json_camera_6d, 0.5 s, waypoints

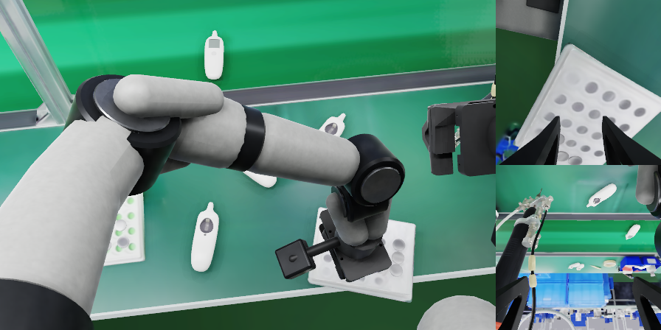R 237 -38 576, -7 -13 99, -99 11 -6, 89. L 146 135 815, 0 40 92, -33 -86 38, 36. Camera 860, 0 -45 -89
{"right": {"position": [0.237, -0.038, 0.576], "rotation": [0.099, 0.986, 0.132, -0.992, 0.108, -0.059], "gripper": 0.089}, "left": {"position": [0.146, 0.135, 0.815], "rotation": [-0.944, 0.302, -0.131, -0.329, -0.865, 0.379], "gripper": 0.036}}

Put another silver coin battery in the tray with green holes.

{"right": {"position": [0.237, -0.038, 0.576], "rotation": [0.099, 0.986, 0.132, -0.992, 0.108, -0.059], "gripper": 0.089}, "left": {"position": [0.210, 0.149, 0.817], "rotation": [-0.963, 0.247, -0.106, -0.269, -0.880, 0.392], "gripper": 0.037}}
